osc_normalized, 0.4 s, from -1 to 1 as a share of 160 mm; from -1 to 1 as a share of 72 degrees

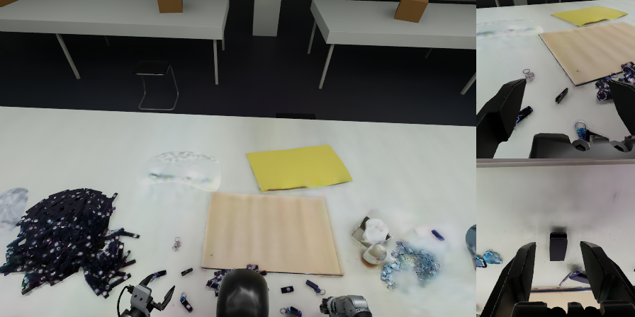R 161 -309 25, 17 0 -99, 1 100 0, 44. L 159 278 168, 90 -36 -25, -37 -93 1, 82. Camera -101 22 1073, 68 4 -73, 8 -100 2

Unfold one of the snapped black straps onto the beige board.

[0.003, -0.004, -0.035, 0.004, -0.002, 0.002, 0.26, 0.000, 0.000, 0.000, 0.000, 0.000, 0.000, -1.00]
